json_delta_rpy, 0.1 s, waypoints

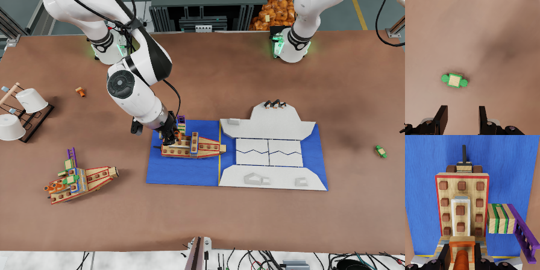R 573 -88 210, 3 21 -98, -100 2 -2, 31. L 559 853 173, 0 1 -100, -82 -57 0, 40. Camera 826 30 936, -33 -2 -94, 0 100 -2

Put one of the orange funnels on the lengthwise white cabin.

{"right": {"position": {"x": 8.2, "y": 3.4, "z": -15.5}, "rotation": {"roll": -0.4, "pitch": 0.8, "yaw": -2.3}, "grip": 0.00}, "left": {"position": {"x": 0.0, "y": -0.2, "z": -0.6}, "rotation": {"roll": -0.1, "pitch": 0.0, "yaw": 0.0}, "grip": 0.46}}
